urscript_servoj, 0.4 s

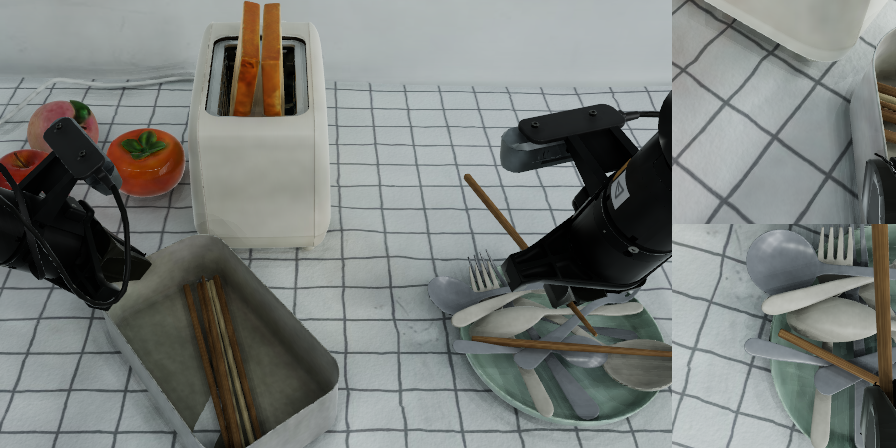R joints 21 97 -70 -2 44 7, 371 -155 121, 33 10 -94, 31 -95 1, 4. L joints 4 115 -69 -65 39 104, 452 199 56, 41 -53 -74, -79 -61 1, 2. Camera 12 30 520, 73 -2 -68, -1 -100 2
servoj([0.3712, 1.6993, -1.2146, -0.0396, 0.7732, 0.1159]) # right
rq_move(245) # right
servoj([0.0617, 2.0090, -1.2055, -1.1314, 0.6832, 1.8182]) # left
rq_move(250) # left

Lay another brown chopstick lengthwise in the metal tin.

servoj([0.3724, 1.6876, -1.2171, -0.0281, 0.7668, 0.1122]) # right
rq_move(255) # right
rq_move(255) # left
